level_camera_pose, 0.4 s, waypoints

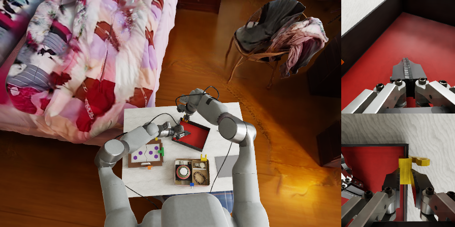R 90 1304 599, -11 99 5, 38 -1 92, 16. L 114 1349 516, 79 59 15, 19 1 -98, 0. Camera 1391, -1 90 44, 100 1 0
R522826400489599505538499592016 L529837379579559515519501402000

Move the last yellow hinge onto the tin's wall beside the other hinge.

R522817400488599505538500592000 L527841377578561515519500402000
